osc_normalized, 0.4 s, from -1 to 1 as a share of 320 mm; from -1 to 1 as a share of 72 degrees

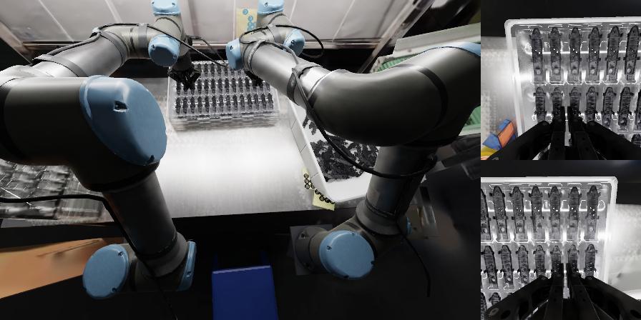R 684 -144 109, 0 0 -100, 3 -100 0, 7. L 674 159 110, -1 0 -100, 2 -100 0, 7. Camera 70 -13 772, 35 -5 -93, -6 -100 3

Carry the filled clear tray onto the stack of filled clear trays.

[0.002, 0.003, -0.011, 0.000, 0.000, 0.000, 1.00, 0.003, 0.002, -0.011, 0.000, 0.000, 0.000, 1.00]
